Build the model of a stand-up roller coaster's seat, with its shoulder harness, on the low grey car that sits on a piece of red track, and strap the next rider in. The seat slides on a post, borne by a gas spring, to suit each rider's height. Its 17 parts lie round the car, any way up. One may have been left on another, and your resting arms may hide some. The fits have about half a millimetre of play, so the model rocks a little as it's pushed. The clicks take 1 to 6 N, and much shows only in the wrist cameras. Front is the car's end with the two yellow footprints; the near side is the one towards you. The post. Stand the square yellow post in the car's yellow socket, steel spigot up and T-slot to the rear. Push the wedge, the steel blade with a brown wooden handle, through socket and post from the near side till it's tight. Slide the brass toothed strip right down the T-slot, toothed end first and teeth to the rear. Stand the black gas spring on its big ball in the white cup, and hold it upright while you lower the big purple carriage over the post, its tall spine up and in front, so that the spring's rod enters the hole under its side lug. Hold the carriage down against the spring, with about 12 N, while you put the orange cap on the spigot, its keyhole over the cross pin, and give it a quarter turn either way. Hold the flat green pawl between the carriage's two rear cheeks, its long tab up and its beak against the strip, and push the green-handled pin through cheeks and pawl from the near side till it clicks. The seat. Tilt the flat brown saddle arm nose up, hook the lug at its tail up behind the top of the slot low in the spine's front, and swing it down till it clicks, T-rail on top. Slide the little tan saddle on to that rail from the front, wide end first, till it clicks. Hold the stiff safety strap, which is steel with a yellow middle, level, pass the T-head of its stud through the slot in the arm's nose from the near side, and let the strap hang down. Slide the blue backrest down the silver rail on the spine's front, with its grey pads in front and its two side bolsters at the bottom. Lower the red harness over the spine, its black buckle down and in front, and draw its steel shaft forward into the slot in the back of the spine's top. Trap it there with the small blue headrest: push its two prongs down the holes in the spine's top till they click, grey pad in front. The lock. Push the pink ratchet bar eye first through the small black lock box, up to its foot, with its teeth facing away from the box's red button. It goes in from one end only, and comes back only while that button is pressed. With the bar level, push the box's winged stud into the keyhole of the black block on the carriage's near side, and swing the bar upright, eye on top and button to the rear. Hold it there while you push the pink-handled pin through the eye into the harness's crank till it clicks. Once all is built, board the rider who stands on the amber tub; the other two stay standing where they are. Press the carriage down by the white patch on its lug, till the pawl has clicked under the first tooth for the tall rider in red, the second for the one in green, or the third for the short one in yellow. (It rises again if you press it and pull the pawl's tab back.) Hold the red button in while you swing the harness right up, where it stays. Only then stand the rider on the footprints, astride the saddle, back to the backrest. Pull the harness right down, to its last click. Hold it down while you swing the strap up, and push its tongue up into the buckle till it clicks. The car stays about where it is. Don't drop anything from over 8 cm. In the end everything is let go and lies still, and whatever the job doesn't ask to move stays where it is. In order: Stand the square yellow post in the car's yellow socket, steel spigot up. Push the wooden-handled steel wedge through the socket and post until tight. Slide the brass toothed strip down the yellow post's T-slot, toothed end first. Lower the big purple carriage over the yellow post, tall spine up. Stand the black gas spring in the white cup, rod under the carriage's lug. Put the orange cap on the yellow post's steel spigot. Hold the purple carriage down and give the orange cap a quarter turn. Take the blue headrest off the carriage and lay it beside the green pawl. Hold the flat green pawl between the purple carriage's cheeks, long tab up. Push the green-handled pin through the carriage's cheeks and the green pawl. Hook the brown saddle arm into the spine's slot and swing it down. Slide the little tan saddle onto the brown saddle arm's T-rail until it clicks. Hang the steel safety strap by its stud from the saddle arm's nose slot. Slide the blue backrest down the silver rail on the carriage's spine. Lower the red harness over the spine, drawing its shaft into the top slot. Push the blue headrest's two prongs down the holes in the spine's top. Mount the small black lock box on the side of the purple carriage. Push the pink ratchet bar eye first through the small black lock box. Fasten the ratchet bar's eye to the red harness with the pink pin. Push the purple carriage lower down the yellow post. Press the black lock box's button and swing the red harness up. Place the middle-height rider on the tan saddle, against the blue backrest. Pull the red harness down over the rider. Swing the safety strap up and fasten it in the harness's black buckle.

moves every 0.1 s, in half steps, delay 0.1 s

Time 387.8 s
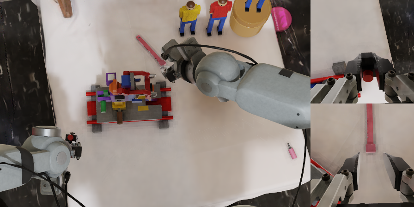C576 R510830360469588536576500565035e609730294 L447828303502597526400500508016e393685261

hold
R493520507
R489540513498502500500
R489544513
R493536513e474494524
R495524512e481486526
R497516510
